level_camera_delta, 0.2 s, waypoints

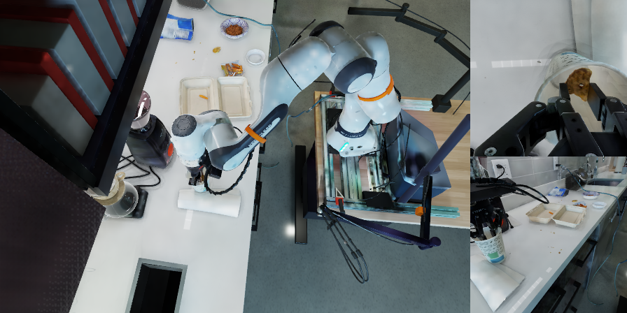R -141 1023 434, 0 100 -1, -17 -1 -99, 27. Camera 1114, -1 89 45, 100 1 0

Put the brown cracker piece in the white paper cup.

R498500500500500500499
